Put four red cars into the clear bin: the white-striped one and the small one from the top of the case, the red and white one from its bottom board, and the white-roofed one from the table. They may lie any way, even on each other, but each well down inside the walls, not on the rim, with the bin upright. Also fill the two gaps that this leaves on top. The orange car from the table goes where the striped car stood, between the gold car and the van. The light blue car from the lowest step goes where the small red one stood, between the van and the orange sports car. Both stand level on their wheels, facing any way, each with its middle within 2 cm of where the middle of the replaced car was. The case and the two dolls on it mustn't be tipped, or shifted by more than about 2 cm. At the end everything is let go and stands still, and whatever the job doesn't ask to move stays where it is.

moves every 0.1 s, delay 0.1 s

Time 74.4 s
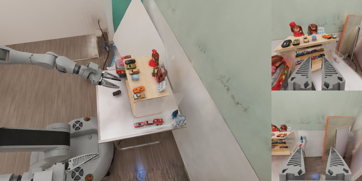C558 R461667254592537516517499402119e300615245 L472694378591541490487503401046e314637402

L496516502508509512535
L498515506510510514519
L498515505510511514500
L499514506510511513500
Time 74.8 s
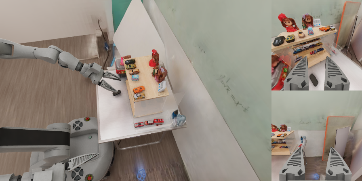C558 R461667254592537516517499402119e300615245 L470702378579559484473511404081e322633410

L499514507510511513500
L498516507510511514500
L499514509511511514500
L501512510511510513500
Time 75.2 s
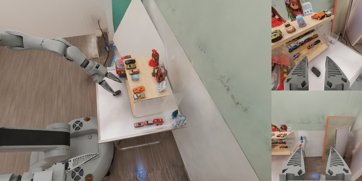C558 R461667254592537516517499402119e300615245 L467710379562576481455515412081e337626420

L502511512511510512500
L503510512511510512500
L505508515511510512500
L508505515511510511500
